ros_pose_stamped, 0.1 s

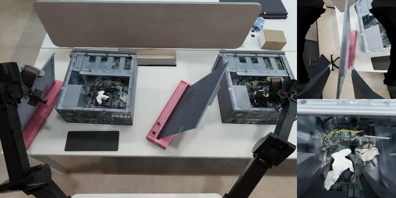R 529 -603 110, 62 1 -79, -1 -100 -2, 67. L 404 460 349, 52 35 -78, -20 -83 -51, 50. Camera -4 -2 999, 50 -1 -86, 0 -100 1
right_pose: {position: {x: 0.5287, y: -0.6027, z: 0.1103}, orientation: {x: -0.945, y: 0.007, z: -0.326, w: 0.009}}
right_gripper: {position: 0.0672}
left_pose: {position: {x: 0.4042, y: 0.4596, z: 0.3492}, orientation: {x: -0.928, y: 0.168, z: -0.237, w: 0.234}}
left_gripper: {position: 0.0501}

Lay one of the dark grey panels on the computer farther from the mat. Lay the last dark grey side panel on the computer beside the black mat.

right_pose: {position: {x: 0.5288, y: -0.6050, z: 0.1155}, orientation: {x: -0.944, y: 0.005, z: -0.329, w: 0.003}}
right_gripper: {position: 0.0675}
left_pose: {position: {x: 0.4042, y: 0.4596, z: 0.3491}, orientation: {x: -0.928, y: 0.168, z: -0.237, w: 0.234}}
left_gripper: {position: 0.0496}
